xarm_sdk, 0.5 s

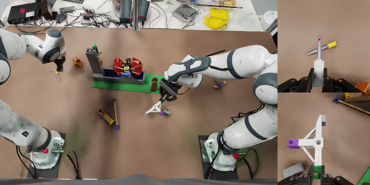R 262 -175 84, -34 40 -85, 74 67 2, 16. L 476 521 109, 2 28 -96, 100 8 4, 22. Camera -186 -5 1092, 45 -1 -90, 1 -100 2
right.set_servo_cartesian([261.6, -175.2, 83.8, 178.9, -31.5, 132.6])
right.set_gripper_position(156)
left.set_servo_cartesian([475.6, 520.7, 108.9, 177.4, -16.2, 95.5])
left.set_gripper_position(209)

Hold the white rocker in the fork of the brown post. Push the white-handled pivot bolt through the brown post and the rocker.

right.set_servo_cartesian([277.1, -184.0, 118.3, 189.1, -34.4, 119.6])
right.set_gripper_position(0)
left.set_servo_cartesian([440.5, 453.2, 126.2, 177.0, -14.8, 83.3])
left.set_gripper_position(0)
